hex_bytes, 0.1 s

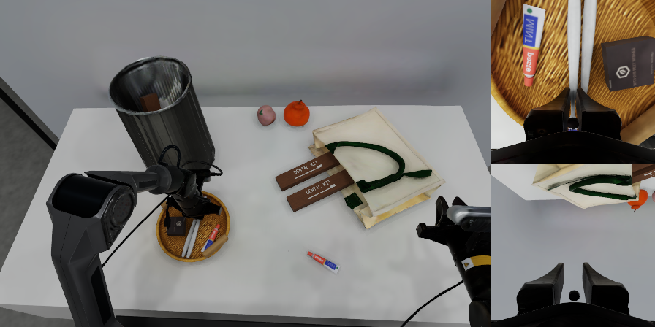R 343 580 262, 12 31 94, -99 -1 13, 22. L -192 816 360, 1 100 5, -98 0 22, 7. Camera 851, -6 84 54, 100 8 0

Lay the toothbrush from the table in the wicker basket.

800800800800800800C5B7FC801800800800800F7B
